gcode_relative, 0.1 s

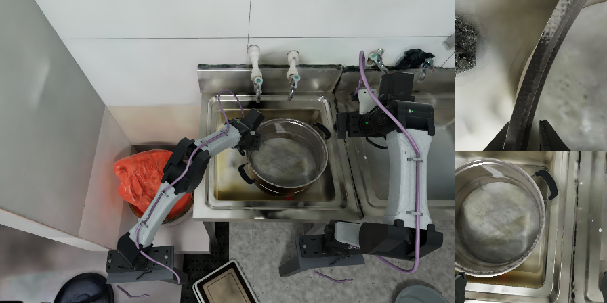R 278 -353 463, 48 1 -88, 0 -100 -1, 90. L 419 -99 128, 26 -27 -93, -30 -93 19, 15. Camera -127 23 1137, 46 -2 -89, -7 -100 -1

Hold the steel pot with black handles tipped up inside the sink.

T2 G91 G1 X-4.0 Y1.1 Z0.6 A0.9 B-0.3 C0.3 S0.0
